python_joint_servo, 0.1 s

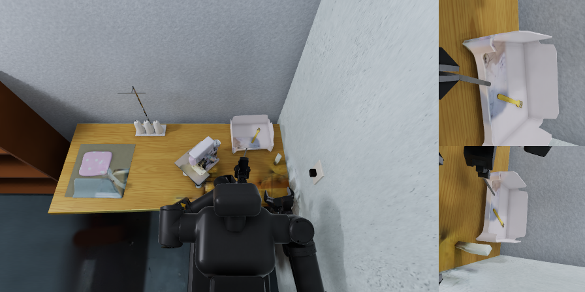R joints 68 -10 -7 -148 -8 2 3, 253 -229 158, 95 14 -29, 16 -99 2, 107. L joints -18 12 -59 -105 44 27 64, 436 -71 79, 87 -9 -48, -10 -99 0, 5. Camera -155 39 1379, 47 2 -88, 1 -100 -1
right.servo_j([1.185, -0.170, -0.117, -2.580, -0.137, 0.038, 0.056])
right.gripper.move(0.107)
left.servo_j([-0.311, 0.208, -1.025, -1.837, 0.762, 0.470, 1.125])
left.gripper.move(0.005)

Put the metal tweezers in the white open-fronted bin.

left.servo_j([-0.346, 0.188, -1.019, -1.801, 0.777, 0.488, 1.102])
left.gripper.move(0.000)
